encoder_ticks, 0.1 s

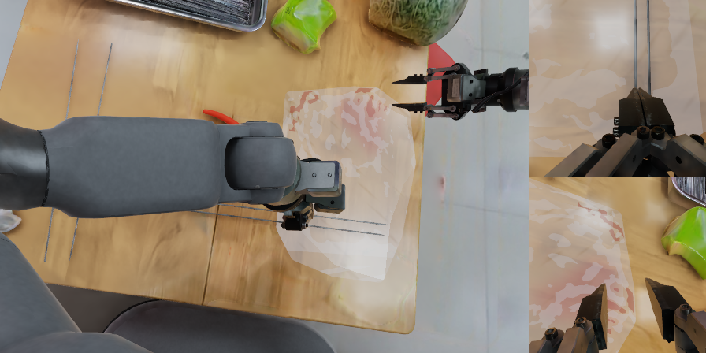R joints -19 46 -25 67 1 24 -57, 533 -145 104, 11 67 -73, 87 29 40, 36. L joints 17 -51 61 -101 -28 33 18, 305 -35 30, 5 -53 -85, -100 -8 -1, 2. Camera 103 228 848, 29 -20 -94, 14 -96 25
1827,2567,1764,2813,2055,2316,1405,36,2244,1465,2743,894,1730,2424,2250,2

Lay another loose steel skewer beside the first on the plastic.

1827,2567,1764,2813,2055,2316,1405,35,2228,1454,2782,922,1711,2398,2231,0
